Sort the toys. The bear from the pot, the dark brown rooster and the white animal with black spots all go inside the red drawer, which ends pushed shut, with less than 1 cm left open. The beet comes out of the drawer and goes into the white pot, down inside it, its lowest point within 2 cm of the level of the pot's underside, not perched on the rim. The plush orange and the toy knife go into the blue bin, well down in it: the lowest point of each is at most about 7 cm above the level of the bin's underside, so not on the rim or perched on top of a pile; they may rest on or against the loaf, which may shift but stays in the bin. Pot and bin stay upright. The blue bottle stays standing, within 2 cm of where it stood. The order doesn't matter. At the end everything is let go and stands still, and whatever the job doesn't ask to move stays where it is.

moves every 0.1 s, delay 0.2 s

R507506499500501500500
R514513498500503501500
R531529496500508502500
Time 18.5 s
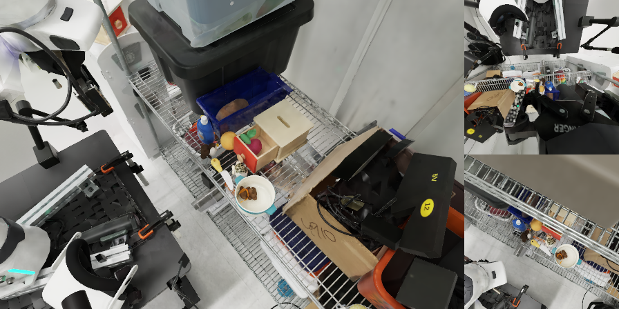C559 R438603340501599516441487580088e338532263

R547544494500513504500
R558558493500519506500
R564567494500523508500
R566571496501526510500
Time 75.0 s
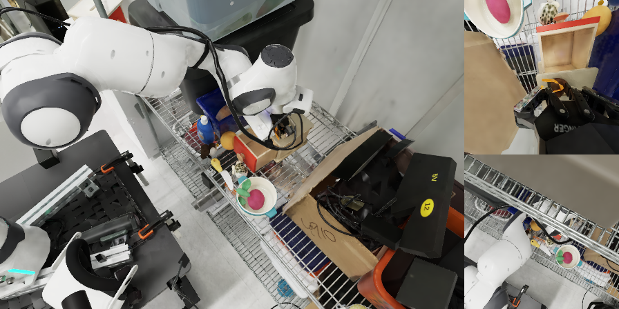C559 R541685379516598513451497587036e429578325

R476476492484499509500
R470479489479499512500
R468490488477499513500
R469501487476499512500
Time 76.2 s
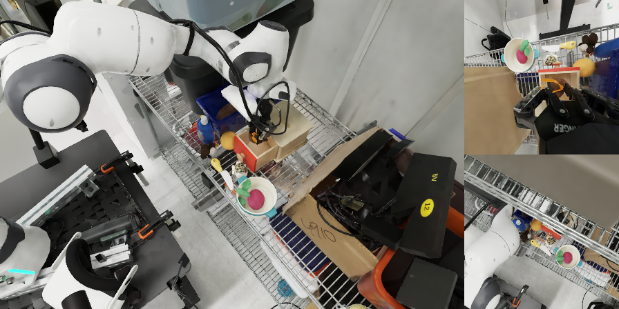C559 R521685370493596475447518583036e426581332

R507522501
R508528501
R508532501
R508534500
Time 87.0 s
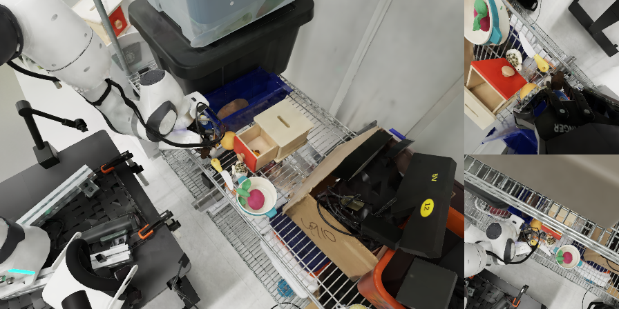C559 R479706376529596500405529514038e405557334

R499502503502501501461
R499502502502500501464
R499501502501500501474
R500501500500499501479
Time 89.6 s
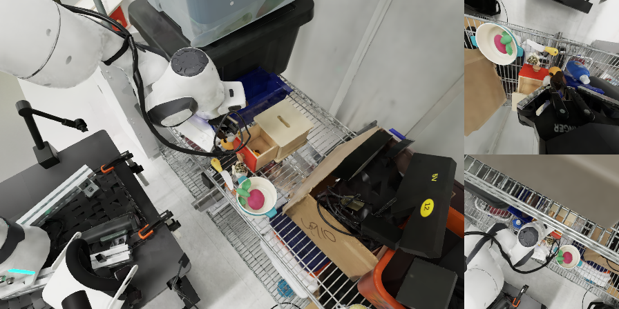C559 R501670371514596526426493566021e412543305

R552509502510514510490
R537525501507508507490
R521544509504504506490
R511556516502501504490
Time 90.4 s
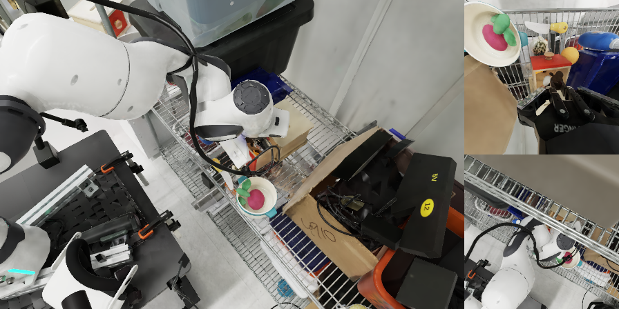C559 R520685372509593537442475577021e428559304

R509526520
R508518514
R508513510
R506512509
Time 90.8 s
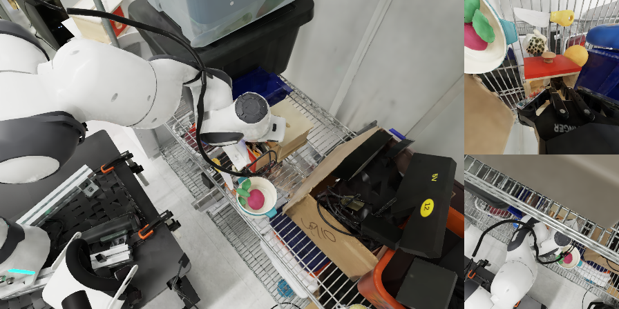C559 R521696377508592538442474577021e432568307

R505510508
R504509508
R503506506
R503504505
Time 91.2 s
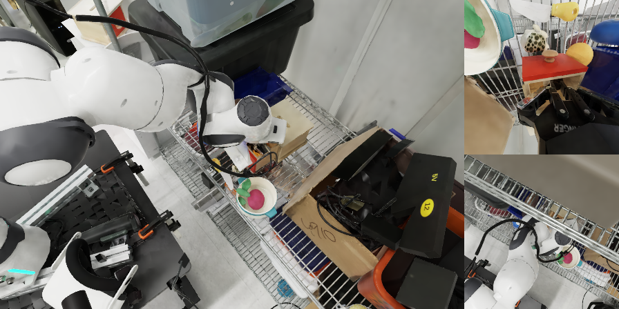C559 R521699379508592538442473577021e434571308

R503502504498499499514
R502501504498499499509
R502501504498499500509
R501501503498499500508
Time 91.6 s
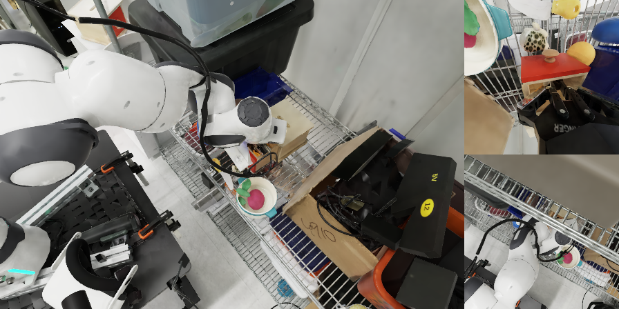C559 R522699379509592538442473577021e434572309

R501502502
R500502500
R500502499
hold
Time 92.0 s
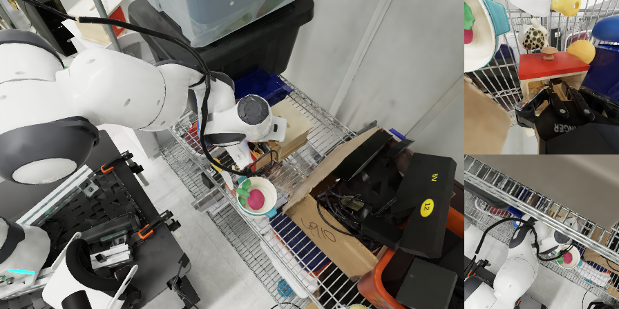C559 R522699380509592538441475576030e434572309

hold
hold
hold
hold
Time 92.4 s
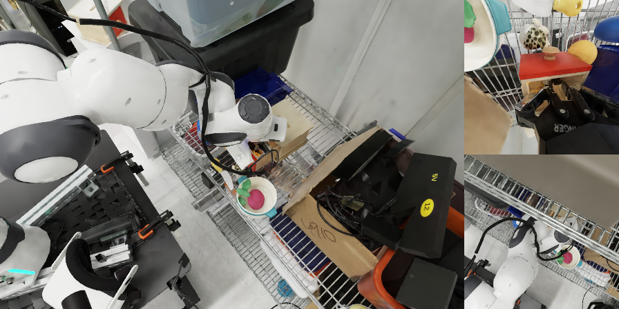C559 R522700380509593537441475577030e434573310

hold
hold
hold
R499493498
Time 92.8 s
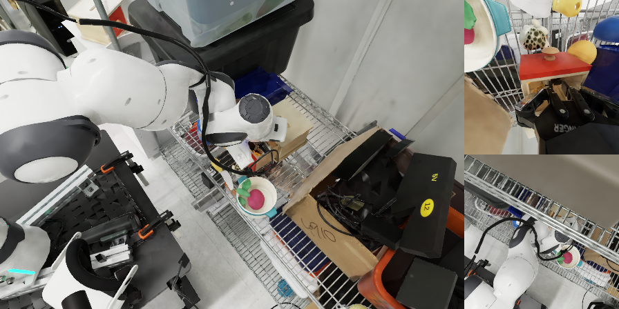C559 R522700380508593537441475577030e434572310

R499488496
R498477492
R497466488
R495458484
R491454480
R476458471498493499500
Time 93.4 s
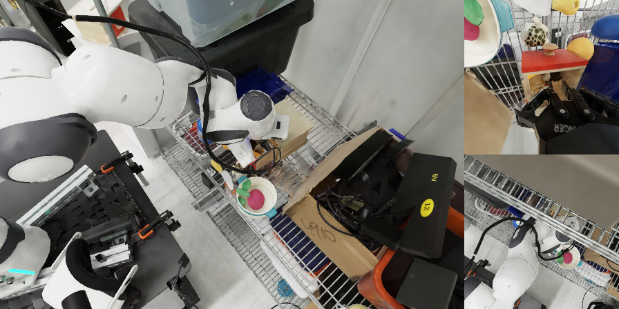C559 R524694379509592537441475577030e433569308

R462464464496486498500
R446478456494473496500
R437489450492464494500
R438507449491459493538
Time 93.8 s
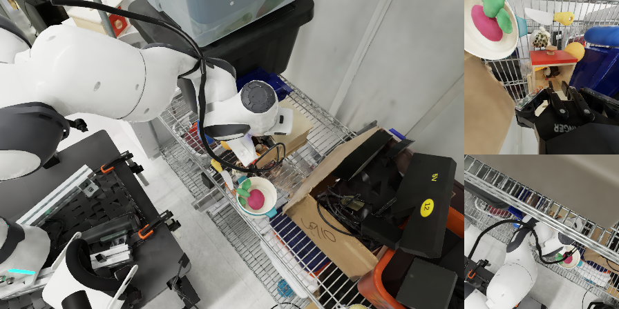C559 R521684372507593535433478571030e429561304

R442520450491456492538
R459535461492458492535
R476546471493460492525
R495545487496469493516
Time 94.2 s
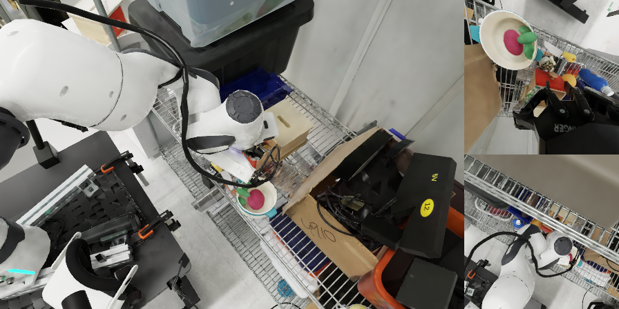C559 R506689357500596526409488540051e426555299

R508544499498478494506
R512530504500487495500
R513517506501492496500
R516507509502495496500
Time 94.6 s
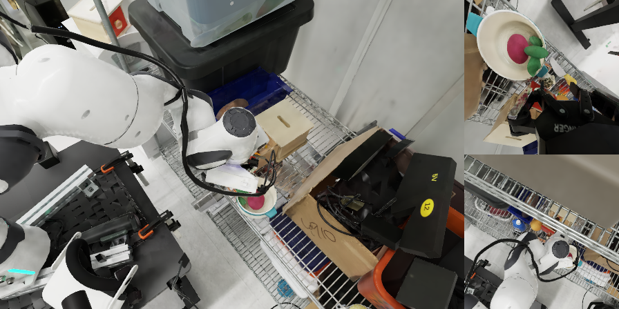C559 R504702353497598521402493518067e429559298

R519501512502496496500
R519499513502496497500
R517500513501496497500
R512502509501497498500
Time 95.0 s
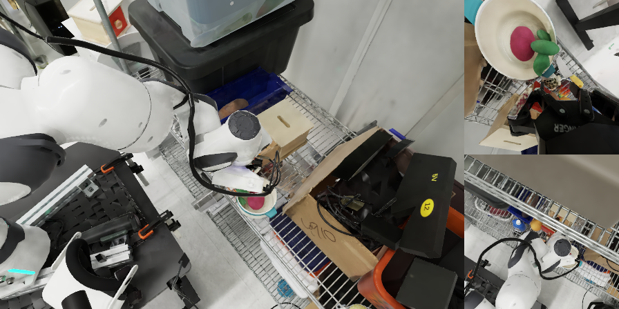C559 R508703355498598522401495516067e432563299

R508502507501497499500
R505502504
R503501503
R503501503
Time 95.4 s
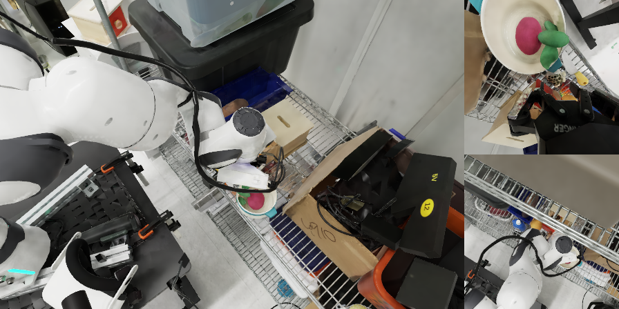C559 R510703357498598522401495515067e433565299

R502501503
R502501503
R501500502
hold
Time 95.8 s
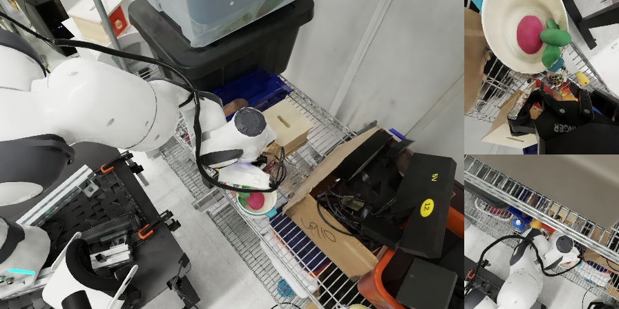C559 R511703357499598522401495514067e433565300

hold
hold
hold
R497501499497506500500
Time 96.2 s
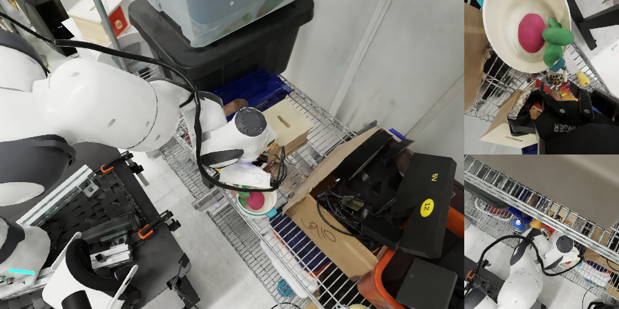C559 R511703357499597522401496512067e433565300

R494502497494511501500
R492506496492515501500
R491507496491517501500
R494509497493513500500
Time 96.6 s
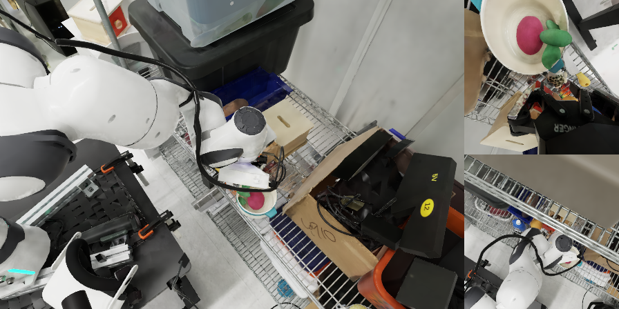C559 R510705357499598518402495518067e432566303

R496511497495509500500
R499509496498506499500
R501511495499505499500
R502511496499504499500
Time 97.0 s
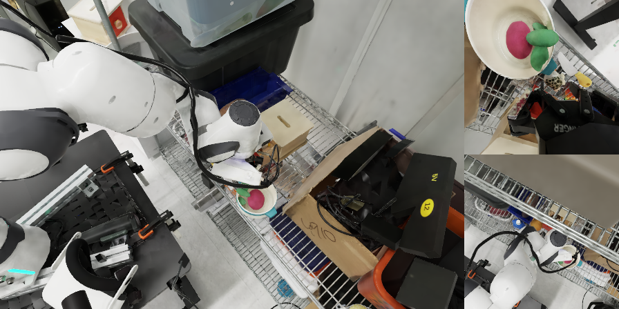C559 R508708357499599513404496526067e431566308

R502512497499504499500
R502509499500504499500
R502509500500504499500
R502509500500503499500
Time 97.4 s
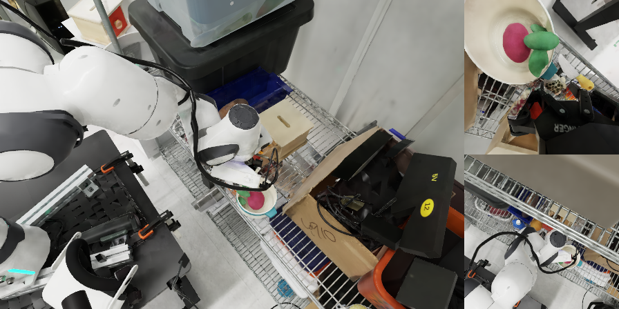C559 R508711356499599513404496527067e432568308

R502507500500503499500
R502506500500503498500
R503505500500503498500
R502504500499503498500
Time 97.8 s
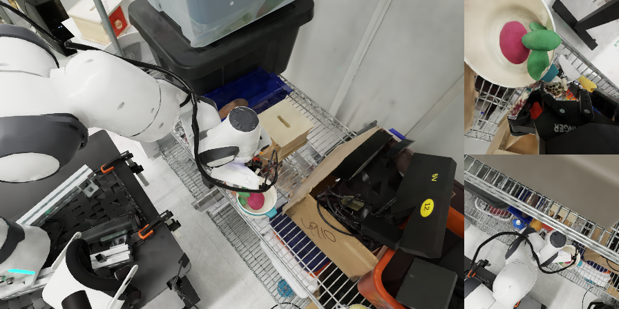C559 R508712356499599513404495527067e433569308

R502503500499503499500
R502503500499503499500
R502502499499503499500
R501502498499503499460
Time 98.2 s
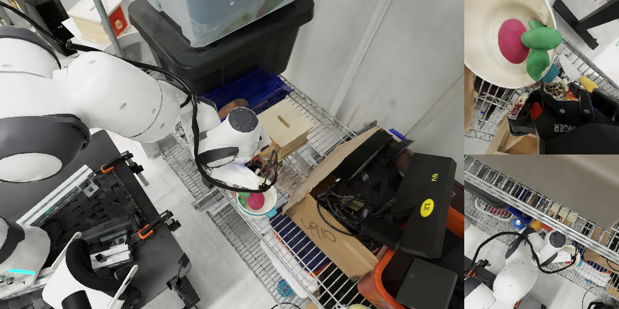C559 R508713357499599513404496527067e433570309

R501502498499503499460
R501501498499503499460
R501501498500502499460
R500501498500501499460
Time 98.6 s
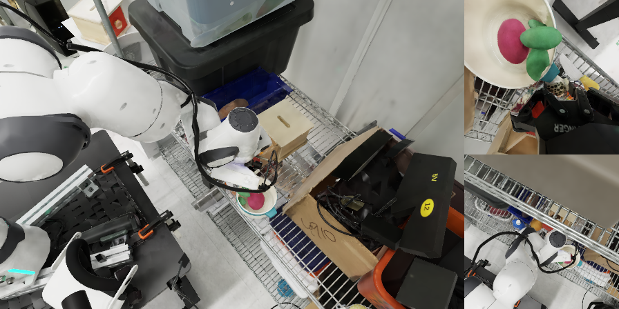C559 R509713357500599513404496529049e433570309

R499501498500500500460
R498501498500500500460
R498500499
R498500499
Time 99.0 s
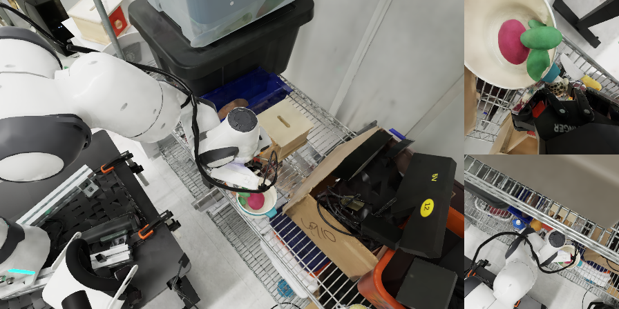C559 R509714357501599512405497530049e433570309

R498500499
R498500499
R498500499
R498499499
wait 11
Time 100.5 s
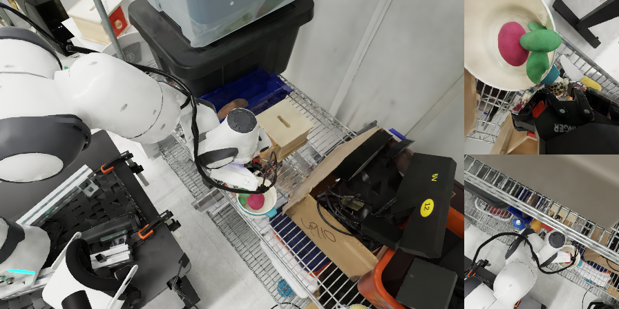C559 R509714356501599512405497530048e433570309

hold
R500496501
R501492501
R495484502
R488477503
R476463507
R467452510
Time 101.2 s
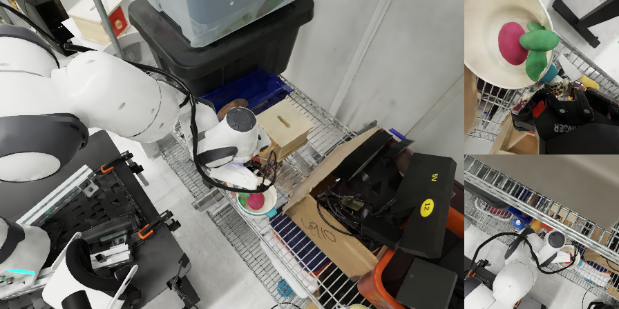C559 R508712357501599513404497530048e431567308

R467440514500510499490
R470432517500520498490
R489432519500527497490
R506435519501531497490
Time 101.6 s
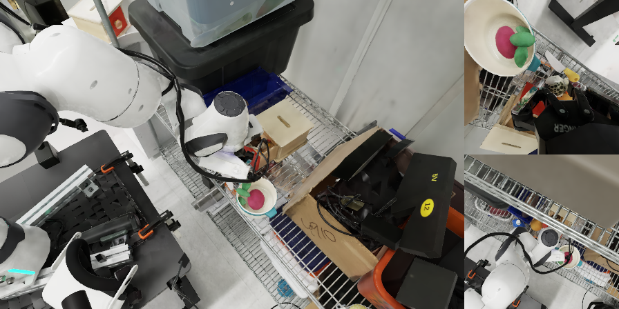C559 R500698361502599513407498535048e424557308

R533449519501524498490
R552463519500516500490
R565486521500509501490
R572506524500505501490
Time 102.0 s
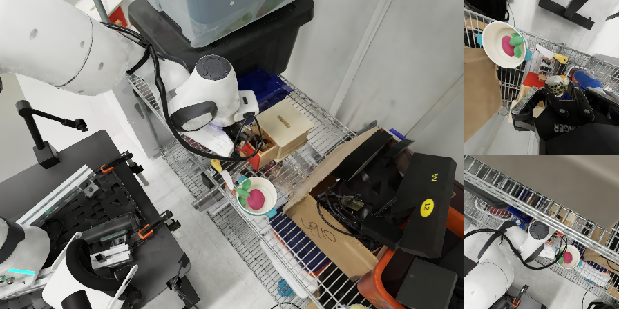C559 R504680367510599512417501556048e417550310

R559524524500503501490
R544536524
R528531520
R519520516
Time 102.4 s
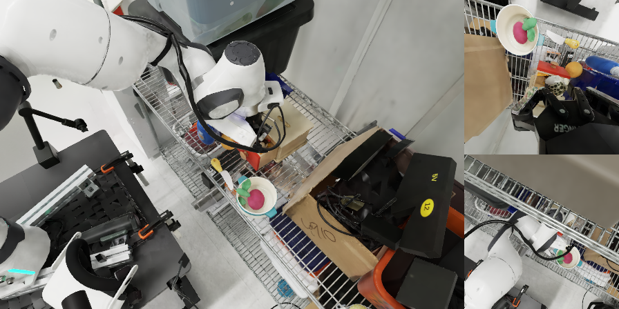C559 R519680371510599512420501559048e422556313

R514512513
R512509510
R510514509
R510520509
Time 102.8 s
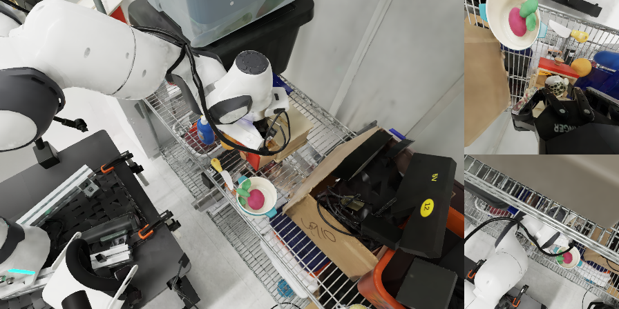C559 R522686373510599513420500559048e426563315

R510526510
R511530511
R512529511
R513527511
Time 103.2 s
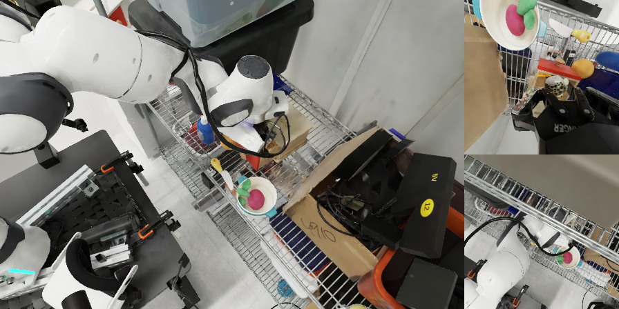C559 R521691373508599512420499559048e428566316

R512523510
R512518509
R512511509
R511506508
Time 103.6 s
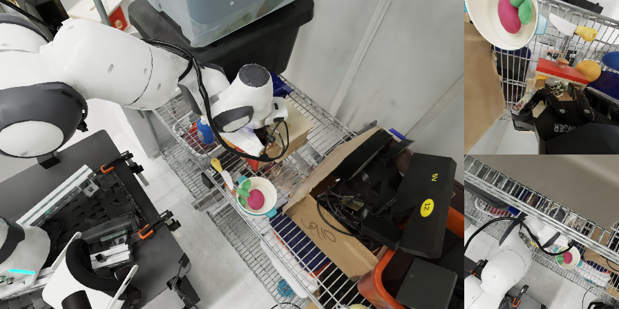C559 R522697374508599512420499559048e429570317

R511504508500501499514
R510503508500501499510
R510504507500501499510
R508504507500501499505
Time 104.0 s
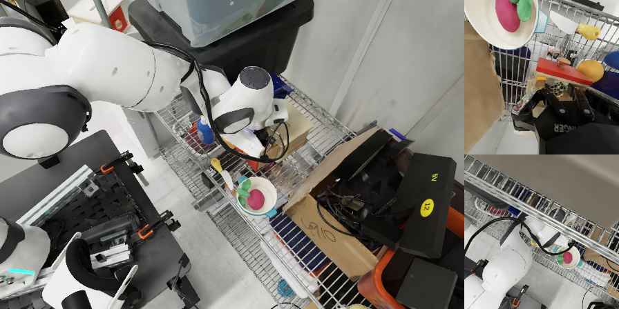C559 R523698374508599512420499559054e430571317

R505503505
R503501504
hold
hold
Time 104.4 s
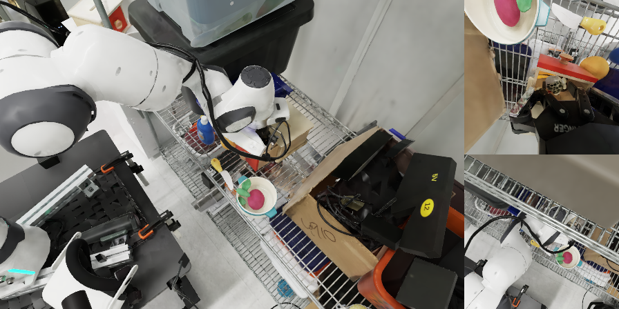C559 R525699376510599512420501560059e430573319

R499499498
R498499498
R497499498
R498499499
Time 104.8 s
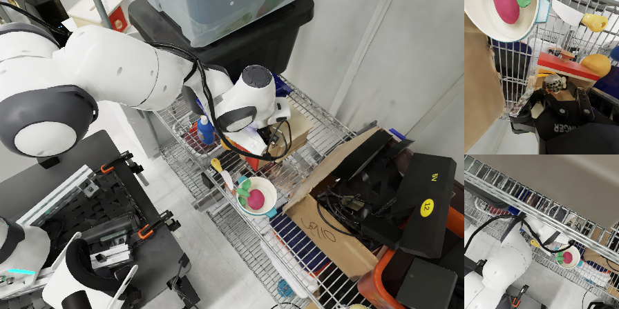C559 R525699376510599512420500560059e430574319

R498499499
R498499499
R499499499
R499499499
R499499499
R499499499
R499499499
R499499499
R499499499
R498499500
R498499500
R498499500
R498499500
R498499500
R498499500
R498499500
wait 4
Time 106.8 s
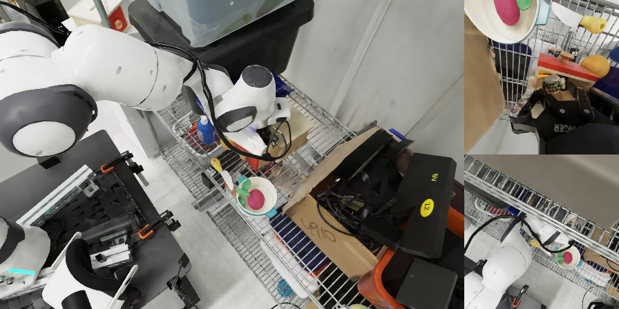C559 R525699376509599512420500560059e430573319

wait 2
R500495499
R500489499
R499477498
R497468497
R496461495
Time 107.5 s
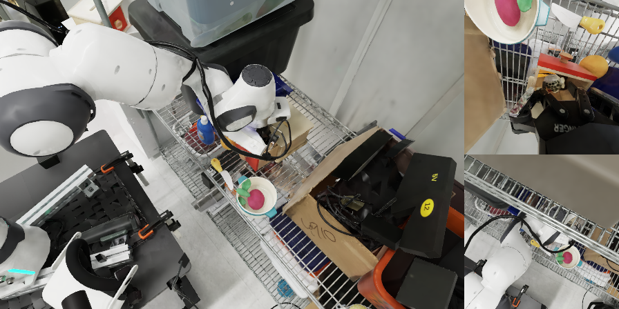C559 R525696376509599512420500560059e429571318

R494457494
R485463487500503500500
R476470480501507500500
R459486467502515499500
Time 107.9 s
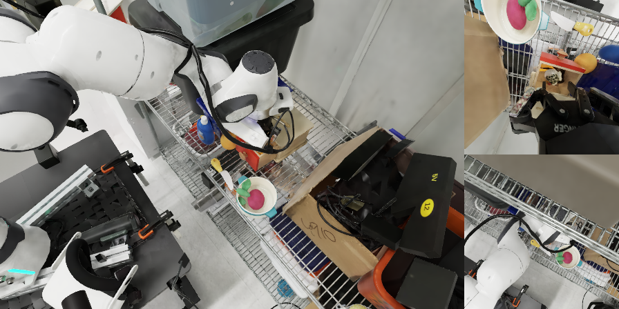C559 R525684375510599512420500560059e426564316

R447497457502523497500
R443515453502525496460
R442527454501523495460
R457538468501517496460
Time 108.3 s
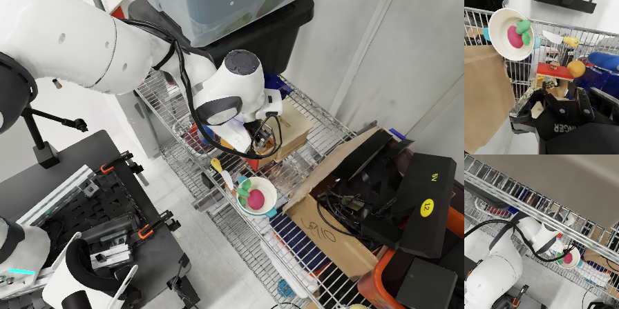C559 R513683365512598513430499572056e420554313

R473545481500511497460
R497543498500507497464
R516541511501505497474
R531530521501504497484
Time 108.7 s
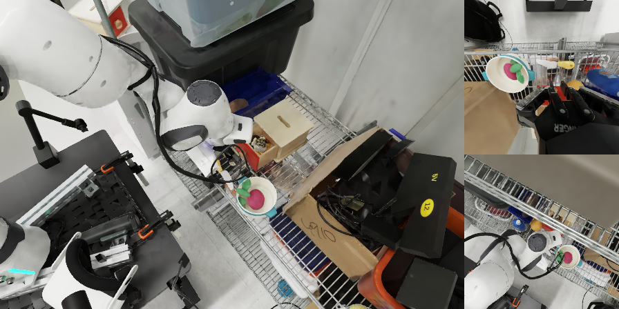C559 R499695356514598512438499579015e418551313

R541520527501503497495
R547512531501503497500
R548508532500503497500
R547508531500503498500
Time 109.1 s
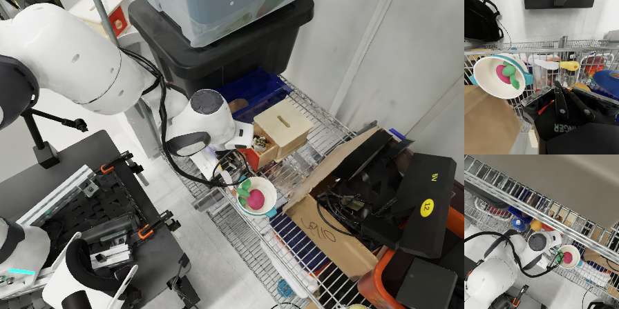C559 R504700361515598512439500579000e421557315

R547508530499503498500
R548509530499503498500
R548510529499503498500
R544510526499503498500
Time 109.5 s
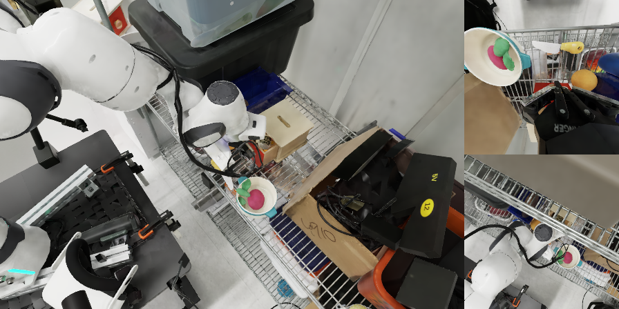C559 R514700368515598513439499579000e424563318

R539510522498502498500
R532510517498502498500
R526510513498502498500
R521510509498502498500
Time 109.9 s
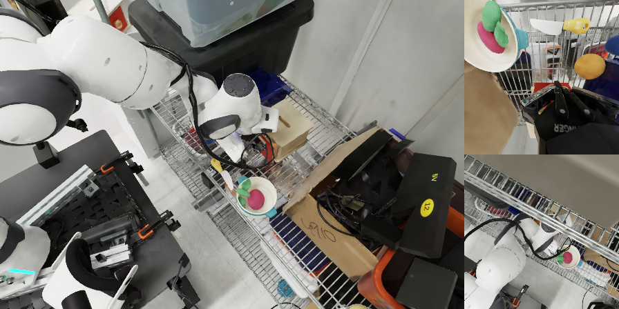C559 R521700374515598514439498580000e427569320

R517509507498503498500
R514508505497503498500
R513507504497502498500
R512507504497502498500
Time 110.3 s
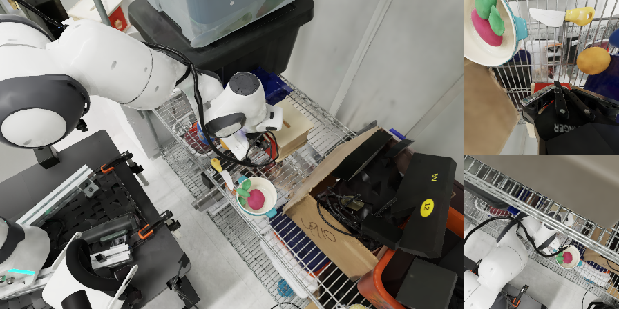C559 R523700375515598514440498580000e428571321

R512507504498502498500
R512506504498502498500
R510503504
R508500503
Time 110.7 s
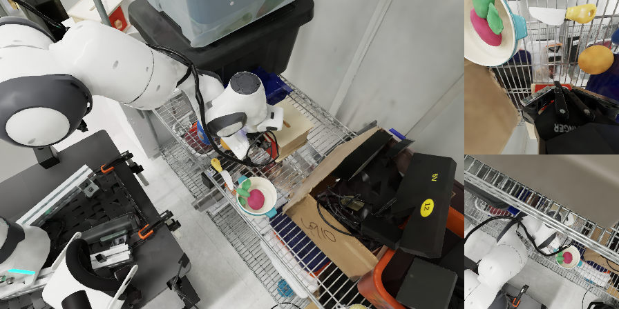C559 R524702375516598512441499581000e428573322

R505498501
R502497500
R500497499
R500497499
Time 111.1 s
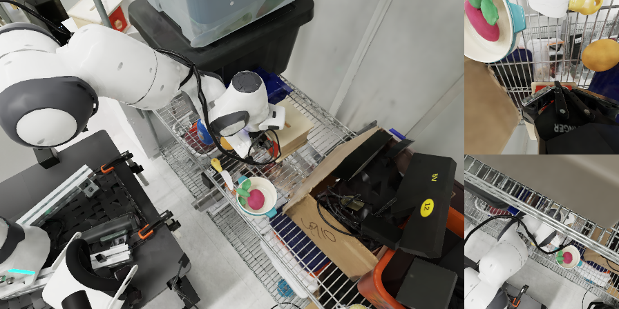C559 R526703376517598511441501581000e429575323

R499498499
R499498499
R499498499
R499498499
R499498499
R499498499
R499498499
R499498499
R498498500
R498499500
R498499500
R497500500
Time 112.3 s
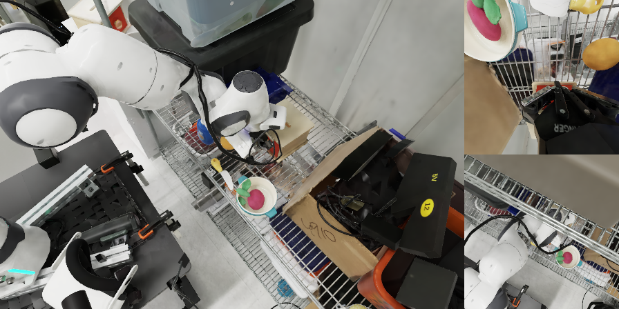C559 R527702376517598511442501581000e429575323

R497500500
R490495499502491500500
R483490499504482501500
R476486498507471501500
R473484496508465501500
R473484495509461501540
